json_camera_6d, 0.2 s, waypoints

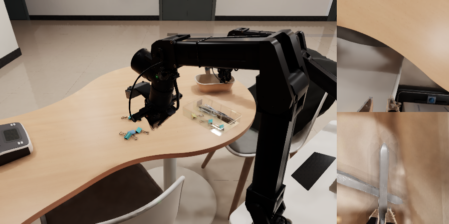R 254 -136 1239, -15 74 65, 9 -65 76, 6. L -38 40 730, -18 72 67, 72 -37 59, 14. Camera 565, 0 -85 -53
{"right": {"position": [0.254, -0.136, 1.239], "rotation": [-0.984, -0.174, -0.026, 0.095, -0.648, 0.756], "gripper": 0.006}, "left": {"position": [-0.038, 0.040, 0.730], "rotation": [-0.670, -0.586, 0.455, 0.721, -0.368, 0.587], "gripper": 0.014}}

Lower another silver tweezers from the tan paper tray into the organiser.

{"right": {"position": [0.260, -0.155, 1.220], "rotation": [-0.984, -0.178, -0.030, 0.095, -0.651, 0.753], "gripper": 0.000}, "left": {"position": [-0.038, 0.040, 0.730], "rotation": [-0.670, -0.586, 0.456, 0.721, -0.368, 0.587], "gripper": 0.014}}
